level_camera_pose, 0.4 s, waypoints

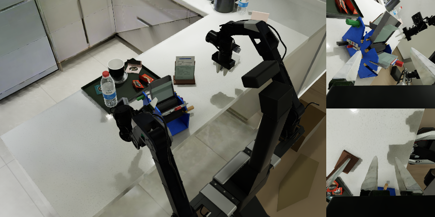R 290 1036 1143, 5 100 4, 69 -1 -72, 32. L -67 946 834, 36 22 91, 61 -79 -4, 98. Camera 1148, 0 75 66, 100 0 0
R572759536505600504569499428032 L483737458536522591561421496098

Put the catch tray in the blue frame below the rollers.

R581765545522594527575501434033 L483737458536522591561421496099
